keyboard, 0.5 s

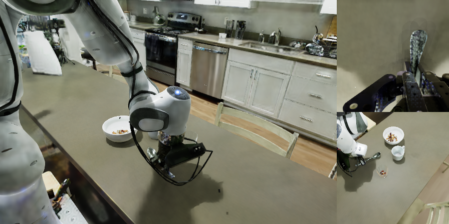R 2 589 611, -9 99 13, -85 -1 -52, 10. Camera 609, 1 49 87, 100 -2 0

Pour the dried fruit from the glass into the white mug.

> r13 w1 z21
